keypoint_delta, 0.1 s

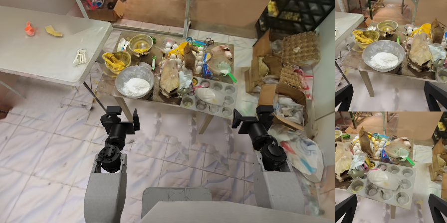R 313 598 287, 0 36 93, 100 1 0, 89. L -177 596 286, 0 35 94, 100 0 0, 89. Base. Head 0 64. Camera 952, 0 90 43, 100 0 0

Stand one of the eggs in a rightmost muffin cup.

R500500500500500500500500500 L500500500495500500504500500 B510502500
